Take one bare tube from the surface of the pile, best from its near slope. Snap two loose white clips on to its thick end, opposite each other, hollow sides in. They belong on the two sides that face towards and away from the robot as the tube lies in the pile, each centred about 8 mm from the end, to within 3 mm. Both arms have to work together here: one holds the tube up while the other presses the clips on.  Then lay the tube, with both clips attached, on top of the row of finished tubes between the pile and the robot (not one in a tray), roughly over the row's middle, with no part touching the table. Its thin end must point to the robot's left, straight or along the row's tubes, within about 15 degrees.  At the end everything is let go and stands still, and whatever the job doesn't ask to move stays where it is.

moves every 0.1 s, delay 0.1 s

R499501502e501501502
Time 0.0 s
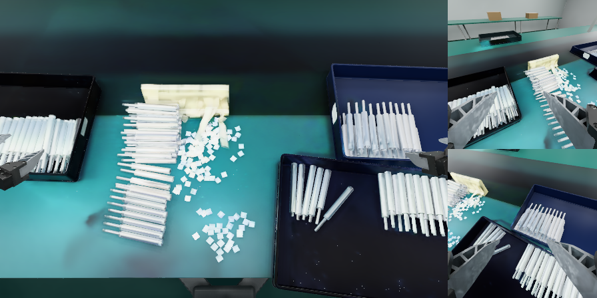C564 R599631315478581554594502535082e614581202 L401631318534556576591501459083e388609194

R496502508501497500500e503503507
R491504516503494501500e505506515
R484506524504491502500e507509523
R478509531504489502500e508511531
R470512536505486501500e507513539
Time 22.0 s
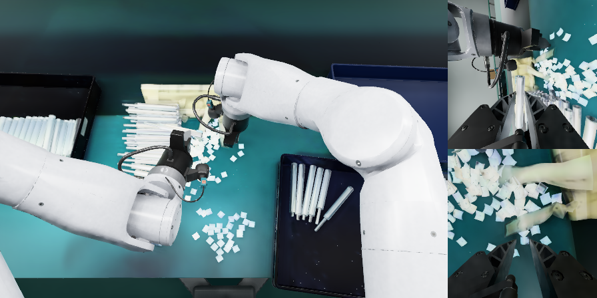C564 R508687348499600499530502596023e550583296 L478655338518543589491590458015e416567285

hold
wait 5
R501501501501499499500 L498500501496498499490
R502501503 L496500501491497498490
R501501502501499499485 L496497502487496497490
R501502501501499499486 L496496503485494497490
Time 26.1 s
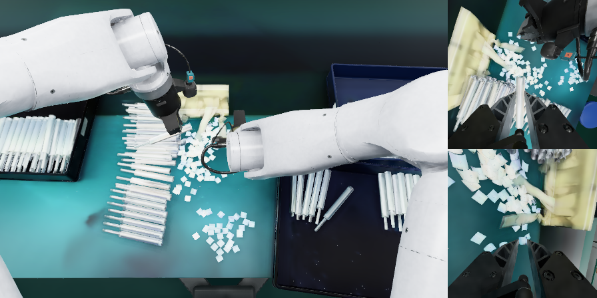C564 R509680350493580559495440580013e563570291 L471654338515599495533491406015e427553283

R491485487512493499490
R484478476513492500504
R482471472513493499500
R474468473513492500490
R470468478514491500490e482488500
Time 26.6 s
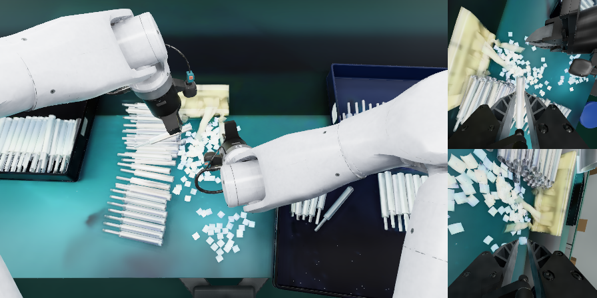C564 R502668341487565574485424564013e563568291 L471654338515599495533491406015e427553283

R465470484513491499504e470486501
R460470490514491498500
R464474494512492499490
R468481493508494500490e467488497
R478487495506496500490e467484494
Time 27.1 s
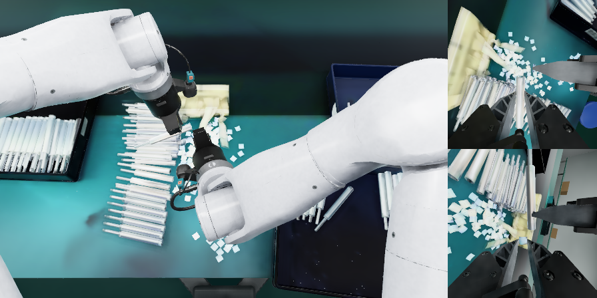C564 R485654336477547585477412543013e552565291 L471654338515599495533491406015e427553283

R482487499506496499490
R493494500503498499490
R497497500e494496498
Re496497498
hold
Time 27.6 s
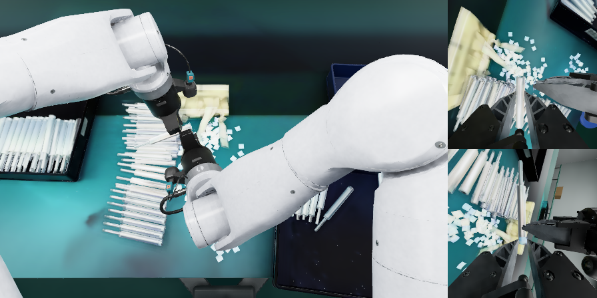C564 R479650335474543587475410537013e544560290 L471654338515599495533491406015e427553283

hold
hold
R501501502
R502502503
R501502503e490494496
R501503503e487492495
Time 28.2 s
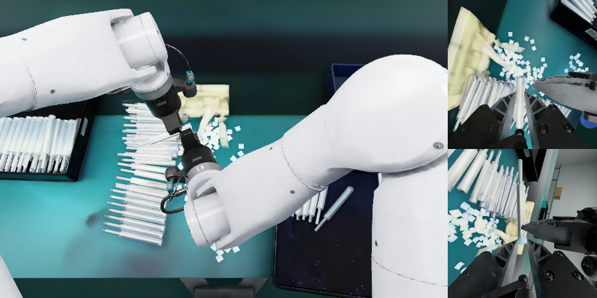C564 R480651336474542587476410536013e543560290 L471654338515599495533491406015e427553283

R499501504
R500502504
R499502504
R499503504
R499503503e492498498
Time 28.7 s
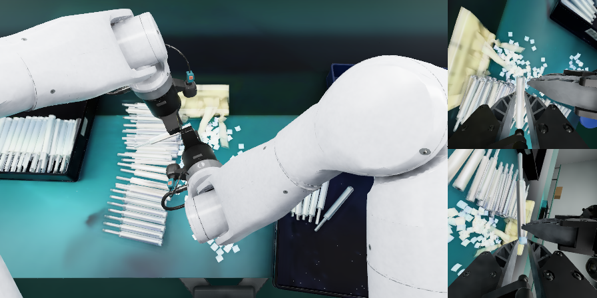C564 R480651338474542587475410536013e540558288 L471654338515599495533491406015e427553283

R499503502e492497497
R498501503
R499501503
R499502503
R500502502
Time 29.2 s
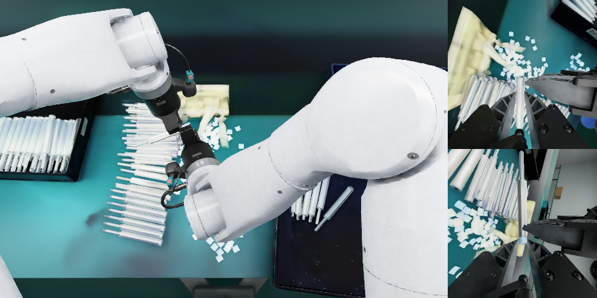C564 R479652339473542587475410536013e538558288 L471654338514599496533491406015e427553283

R500501502 L501500498
L501500498
L501500498
L502500497
L502500497
L502500497
L502500497
L502500497497500499490
L502500497495500498490
L501500498495501498490
L501500499496501498490
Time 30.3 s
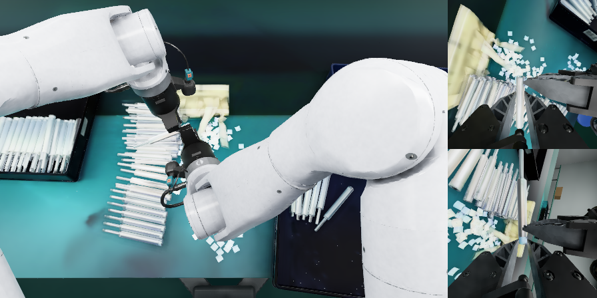C564 R479652339473542587475410536013e538558288 L471654338516598492533487406015e428554284

L501500499496500498490
L501500499496500499490
L501501499497501499490
hold
L501500498
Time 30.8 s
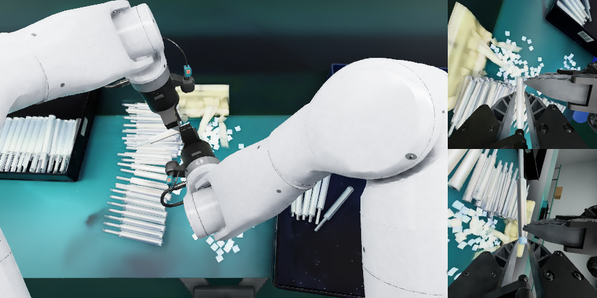C564 R479652339473542587475410536013e538558288 L471654338518598487531482407015e429556285

L501499498
L501500498
L501500498
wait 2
R500500500500500500514
R500500500500500500510
R500500500500500500506
L499500503
